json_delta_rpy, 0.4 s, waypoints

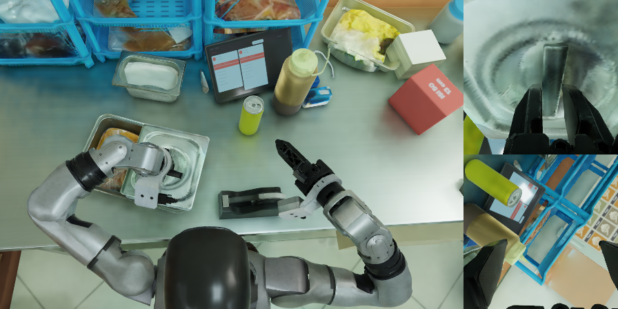R 226 -148 260, 81 46 -37, 5 58 82, 80. L 245 101 118, 26 -7 -96, 26 97 0, 16. Camera -5 5 862, 35 -7 -93, -1 -100 7

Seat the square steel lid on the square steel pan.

{"right": {"position": {"x": 0.1, "y": -0.4, "z": -0.7}, "rotation": {"roll": 0.0, "pitch": 0.1, "yaw": -0.1}, "grip": 1.00}, "left": {"position": {"x": -1.4, "y": 1.2, "z": -3.0}, "rotation": {"roll": 0.3, "pitch": 0.7, "yaw": 0.1}, "grip": 0.00}}
